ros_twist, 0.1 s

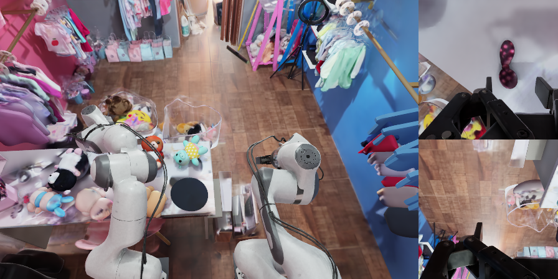R 345 -311 412, 48 0 -88, -1 100 0, 88. L 650 473 90, 0 -1 -100, -65 76 -1, 57. Camera -136 -31 1270, 57 -3 -82, -6 -100 0

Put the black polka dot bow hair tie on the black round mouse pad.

right_twist: {linear: {x: 0.000, y: 0.000, z: 0.000}, angular: {x: 0.00, y: 0.00, z: 0.00}}
right_gripper: {position: 0.088}
left_twist: {linear: {x: 0.002, y: 0.011, z: -0.098}, angular: {x: 0.01, y: 0.00, z: 0.19}}
left_gripper: {position: 0.056}
